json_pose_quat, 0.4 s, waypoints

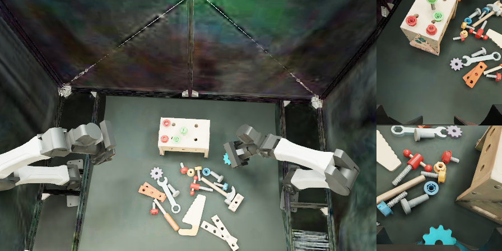R 106 -203 58, -12 65 -75, 92 35 16, 49. L 65 274 224, 19 -55 -81, -94 -34 0, 48. Camera -274 -38 1347, 38 1 -93, 2 -100 0
{"right": {"position": [0.106, -0.203, 0.058], "rotation": [0.244, -0.507, -0.786, -0.257], "gripper": 0.049}, "left": {"position": [0.065, 0.274, 0.224], "rotation": [0.177, 0.779, -0.548, 0.249], "gripper": 0.048}}

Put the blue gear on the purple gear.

{"right": {"position": [0.106, -0.201, 0.065], "rotation": [0.249, -0.500, -0.786, -0.265], "gripper": 0.007}, "left": {"position": [0.065, 0.274, 0.223], "rotation": [0.177, 0.779, -0.548, 0.248], "gripper": 0.049}}
